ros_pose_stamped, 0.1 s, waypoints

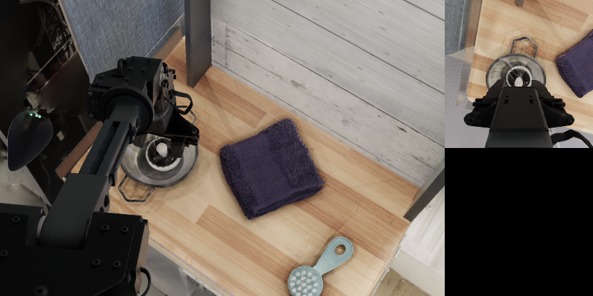R 284 156 61, 2 0 -100, 33 -95 0, 42. Camera 61 -91 764, 34 23 -91, 57 -82 0
pose: {position: {x: 0.2843, y: 0.1555, z: 0.0607}, orientation: {x: -0.986, y: -0.165, z: -0.008, w: 0.000}}
gripper: {position: 0.0422}

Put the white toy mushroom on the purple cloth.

pose: {position: {x: 0.2827, y: 0.1547, z: 0.0490}, orientation: {x: -0.987, y: -0.160, z: 0.002, w: 0.001}}
gripper: {position: 0.0420}
